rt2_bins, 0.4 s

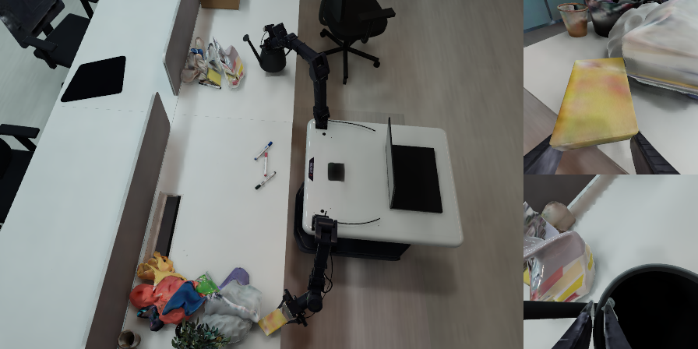R 358 -669 210, 60 -45 -66, -75 -61 -27, 11. L 153 753 50, 75 51 -42, 57 -82 2, 60. Camera 223 923 1721, 4 -45 -89, -100 -10 0

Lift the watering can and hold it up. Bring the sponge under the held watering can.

0 133 178 144 128 127 144 255 94 66 142 128 128 127 125
